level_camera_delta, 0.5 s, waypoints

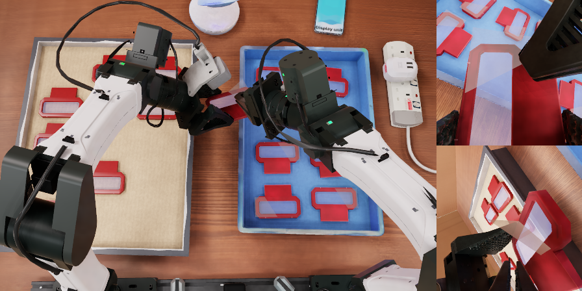R 36 717 317, -62 64 46, 35 75 -56, 5. L -3 750 314, 78 62 3, 28 -31 -91, 70. Camera 888, -1 95 30, 100 1 0

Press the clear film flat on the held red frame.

R494501510502502498499 L500500500500500500485
